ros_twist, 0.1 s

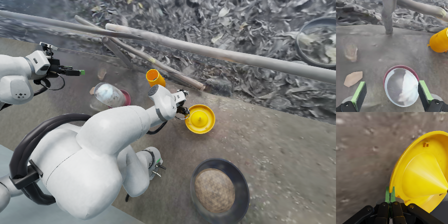R 371 -344 94, -1 -44 -90, -1 -90 44, 3. L 347 271 402, 49 -1 -87, 3 -100 2, 90. Camera 229 -436 929, 13 25 -96, 37 -91 -19

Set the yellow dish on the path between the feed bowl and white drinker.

right_twist: {linear: {x: -0.078, y: 0.256, z: -0.028}, angular: {x: -0.02, y: 0.02, z: -0.43}}
right_gripper: {position: 0.000}
left_twist: {linear: {x: 0.000, y: 0.000, z: 0.000}, angular: {x: 0.00, y: 0.00, z: 0.00}}
left_gripper: {position: 0.090}
